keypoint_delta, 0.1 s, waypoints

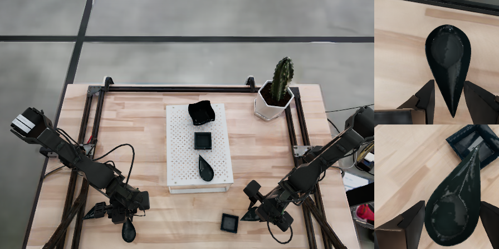R 251 985 108, -39 87 -31, -67 -4 74, 50. L -217 972 87, 9 85 -51, -98 -1 -19, 24. Camera 1040, 0 90 43, 100 0 0

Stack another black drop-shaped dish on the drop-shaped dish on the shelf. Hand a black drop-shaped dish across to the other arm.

R495480495477503522502500515 L510483511514499499500499500
